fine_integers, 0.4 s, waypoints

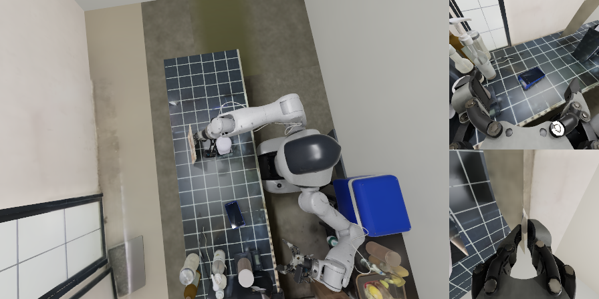R 600 -193 332, 68 5 -73, 73 4 68, 8. L 256 439 381, 88 -40 -26, -41 -91 1, 121. Camera 449 17 1332, -1 -13 -99, -99 15 -1
60020,-19251,33151,17373,18446,7369,845,25614,43947,38079,22509,-4808,17266,12060

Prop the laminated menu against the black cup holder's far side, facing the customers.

60016,-18831,32700,17194,18773,7370,0,25614,43947,38079,22509,-4808,17266,12060
